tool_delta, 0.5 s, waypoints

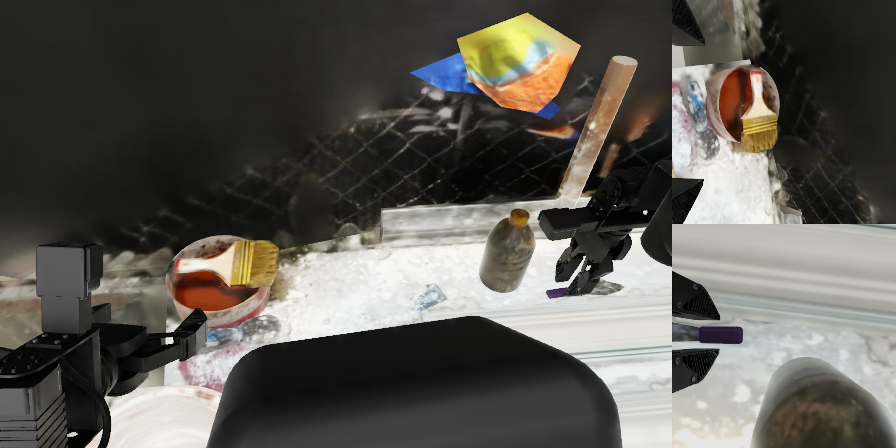R 403 738 557, -11 99 2, -17 -4 98, 28. L -238 501 348, 5 58 81, 100 2 -8, 108. Camera 771, -3 71 70, 100 4 0

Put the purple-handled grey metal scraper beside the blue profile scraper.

R500499514500500500499
